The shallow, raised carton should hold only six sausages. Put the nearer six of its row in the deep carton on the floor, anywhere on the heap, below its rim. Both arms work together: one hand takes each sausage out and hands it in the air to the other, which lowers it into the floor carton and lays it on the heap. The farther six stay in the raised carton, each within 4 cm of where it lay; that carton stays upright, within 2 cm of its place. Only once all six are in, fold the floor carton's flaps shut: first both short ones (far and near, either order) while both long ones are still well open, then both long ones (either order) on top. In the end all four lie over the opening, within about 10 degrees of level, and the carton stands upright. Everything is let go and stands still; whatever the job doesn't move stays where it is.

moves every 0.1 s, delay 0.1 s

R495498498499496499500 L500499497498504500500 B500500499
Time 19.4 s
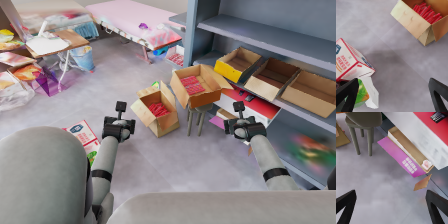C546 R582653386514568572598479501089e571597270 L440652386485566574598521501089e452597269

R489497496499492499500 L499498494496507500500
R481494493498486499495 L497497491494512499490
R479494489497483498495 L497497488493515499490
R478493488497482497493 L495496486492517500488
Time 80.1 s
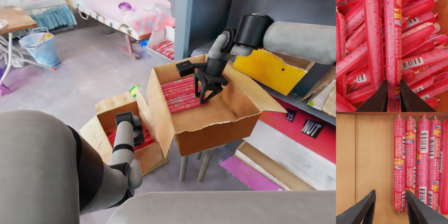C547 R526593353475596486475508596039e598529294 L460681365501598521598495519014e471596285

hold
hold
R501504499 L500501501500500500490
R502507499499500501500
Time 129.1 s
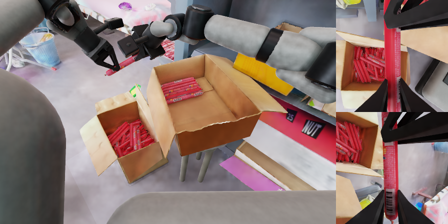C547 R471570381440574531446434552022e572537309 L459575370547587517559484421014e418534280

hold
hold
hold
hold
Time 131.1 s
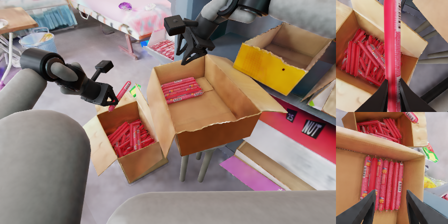C547 R510566370453587512464468588039e595525296 L453604361540582541587480455014e417570266

R526507492490507497500 L507528497500489498500
R523517495490507495500 L510534495497490498490e520531495
R520529493487506493500 L507534499497487500490e525531498
R517528494488505494500e498509504 L508529501498489500504
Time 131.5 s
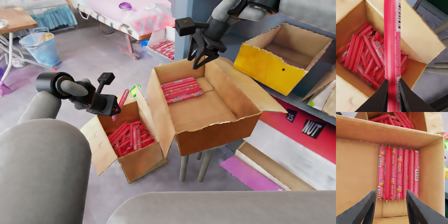C547 R519570367459591504471483594039e596524295 L453615361531583547594481471013e425584264

R508529496491503494500e494512507 L512530500497490499500
R503535498491502493500 L511530502496490502500
R501541497490502492500 L513532503495489502500
R500527497494501496500 L510521501497494500500e538524505
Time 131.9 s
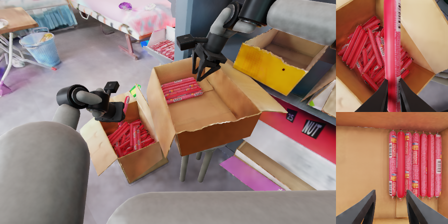C547 R523582367467594494475498597039e594527297 L455626361521585548598484487014e436594265

R499520498496500497500 L512523503497492500500
R500521499495500496500 L509529505496488503490
R500523498495501495500 L514531505495489502504
R499514497496500497500 L517534501494493500500
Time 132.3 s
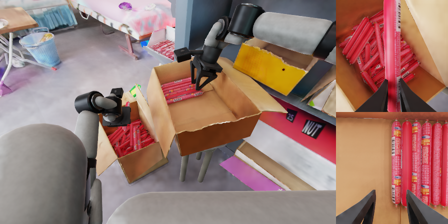C547 R523591366473595488476505597039e590530300 L457635363510588546599487502013e452602267

R500505499 L511535503494493501500
R501502500 L510538504494493502500
Re498494500 L511537505494495501490
Re498494499 L508536505494497501490
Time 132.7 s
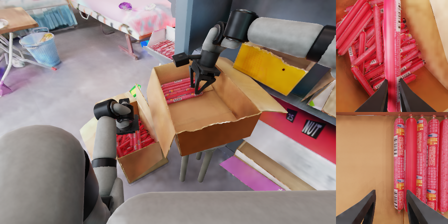C547 R523594366474596485476508597039e589531301 L460650363504593537599490512014e462604270

L504535506495497501504
L505530509496498501500e516496516
L505526507496499500500e518495516
L509520507497500498500
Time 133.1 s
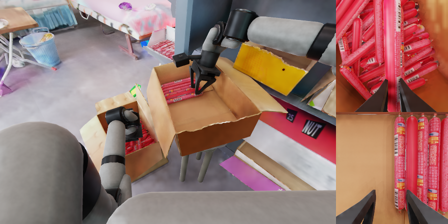C547 R523594366475596485476509597039e588530301 L460665362500596528598495517013e466603274

L505516508498500499500
L502511507499500500490
R500502500 L503508507e511497509
L502507507500500500504e512497508
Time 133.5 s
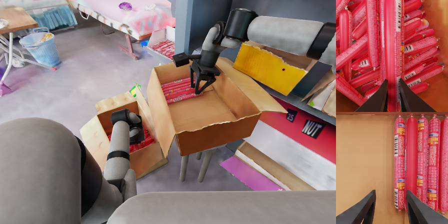C547 R523593366475596485476509597039e588529301 L461672363501597523598495518013e468601279

Re499495499 L506507506
Re499495499 L507508504499500499500
L502509503
L501509502499500500500
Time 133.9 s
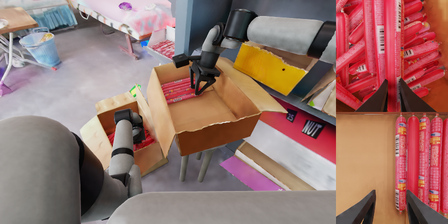C547 R523594365475596485476509597039e588528301 L462675364501598522598495518014e471599281

L502506505
L503502506e507497506
L502501504500500500490e508499504
L503500502
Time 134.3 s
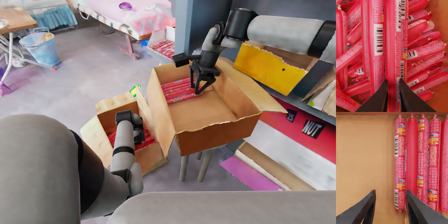C547 R523594366475596485476509597039e588528301 L461677364500598521598496519014e472598283

L504500502500501500504
R501502500 L503500503
R501502500 L503500503
L502500502
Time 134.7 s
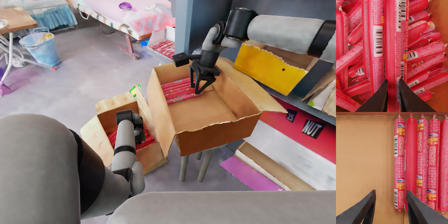C547 R523593366475596485476509597039e588528301 L461677364500598521598496519013e473598283

L502500502
L501500502501500500490
L501500501501500500504
hold
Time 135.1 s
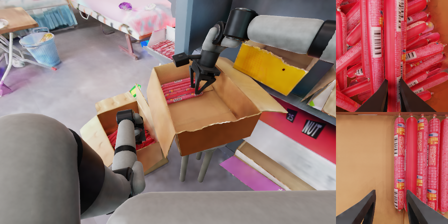C547 R523594366475596485476509597039e588528301 L462677365500598521598496519013e473598283

hold
L501502499
L501502499500500500490
L500502499
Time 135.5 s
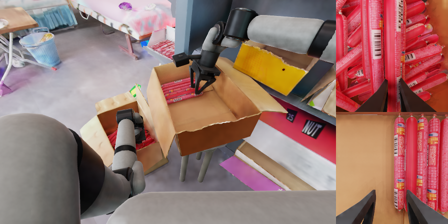C547 R523594366475596485476509597039e588528301 L462676365500598522598496519014e473598283

L500502499499500500504
L500502499
hold
hold
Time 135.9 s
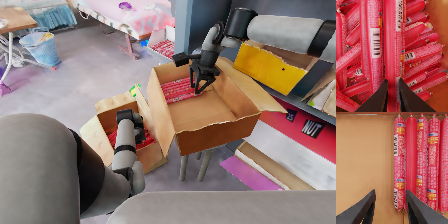C547 R523594366475596485476509597039e588528301 L462677365500598521598496519013e473598283

hold
R500504499 L500501500500500500490
R500507499
R500508499500501501500 L499501500500500500504
R501508499
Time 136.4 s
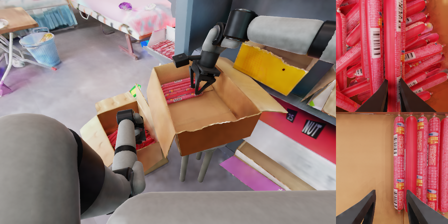C547 R523594366475596486476508597039e588528301 L462677365500598521598496519013e473598283

R500509497
R501508498
R501509498
R501509498
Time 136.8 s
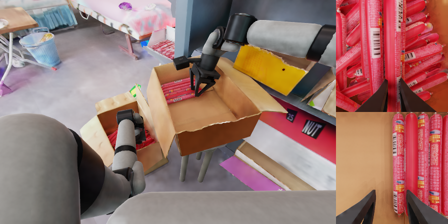C547 R524597366474595486477508597039e588529301 L462677365500598521598496519014e473598283

R501509498 L500501500500500500490
R501508499 L500501500500500500504
R501507499
R500508498
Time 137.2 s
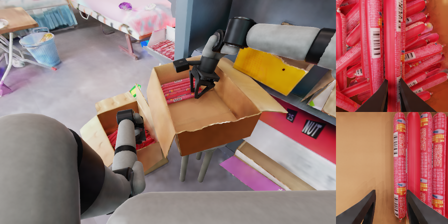C547 R523598366473595486477508597039e588530301 L462677365500598521598496519013e473598283

R501510498
R500500500 L500501501500500500490
R500500500500500500500 L500502500
L500501500500500500504
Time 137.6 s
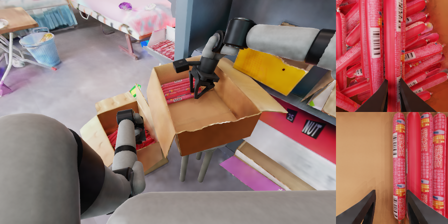C547 R523599366473595486477508597039e588531301 L462677365500598521598496519013e473598283

hold
R501502497
R502504494
R503504492
